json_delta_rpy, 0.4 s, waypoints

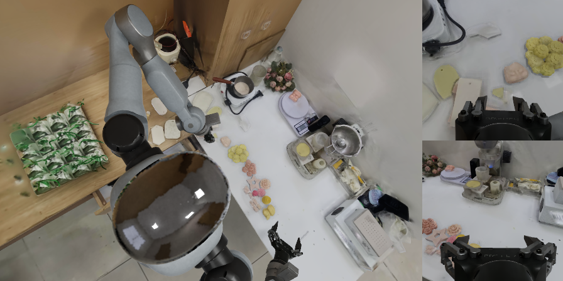R 301 -348 154, 79 20 -58, 26 -97 1, 102. L 329 157 38, 36 -18 -91, -44 -90 1, 50. Camera -5 -4 1174, 26 12 -96, 78 -61 14

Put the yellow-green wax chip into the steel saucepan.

{"left": {"position": {"x": 11.4, "y": -0.8, "z": -22.3}, "rotation": {"roll": 0.0, "pitch": -0.5, "yaw": -0.5}, "grip": 0.36}}
